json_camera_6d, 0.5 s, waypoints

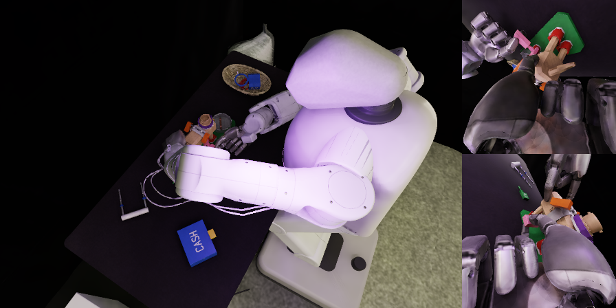R -62 -22 1161, -83 53 -16, -12 -46 -88, 8, tips -41 -87 194, -42 -102 195, -25 -77 96, -5 -81 91, 14 -87 80. L -160 -39 1124, 29 9 95, -81 -51 29, 55, tips -48 64 200, -48 131 199, -22 72 103, -2 75 100, 16 82 87. Camera 1045, 0 -51 -86
{"right": {"position": [-0.062, -0.022, 1.161], "rotation": [0.545, 0.713, -0.442, -0.118, -0.457, -0.882], "gripper": 0.008, "thumb": [-0.041, -0.087, 0.194], "index": [-0.042, -0.102, 0.195], "middle": [-0.025, -0.077, 0.096], "ring": [-0.005, -0.081, 0.091], "little": [0.014, -0.087, 0.080]}, "left": {"position": [-0.160, -0.039, 1.124], "rotation": [-0.514, 0.855, 0.075, -0.808, -0.511, 0.294], "gripper": 0.055, "thumb": [-0.048, 0.064, 0.200], "index": [-0.048, 0.131, 0.199], "middle": [-0.022, 0.072, 0.103], "ring": [-0.002, 0.075, 0.100], "little": [0.016, 0.082, 0.087]}}

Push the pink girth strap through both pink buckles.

{"right": {"position": [-0.075, -0.030, 1.165], "rotation": [0.545, 0.712, -0.443, -0.118, -0.458, -0.881], "gripper": 0.000, "thumb": [-0.041, -0.087, 0.194], "index": [-0.042, -0.102, 0.195], "middle": [-0.026, -0.077, 0.096], "ring": [-0.005, -0.081, 0.091], "little": [0.014, -0.087, 0.080]}, "left": {"position": [-0.160, -0.039, 1.124], "rotation": [-0.514, 0.855, 0.077, -0.807, -0.512, 0.294], "gripper": 0.039, "thumb": [-0.048, 0.063, 0.200], "index": [-0.048, 0.130, 0.199], "middle": [-0.022, 0.072, 0.103], "ring": [-0.002, 0.075, 0.100], "little": [0.016, 0.082, 0.087]}}
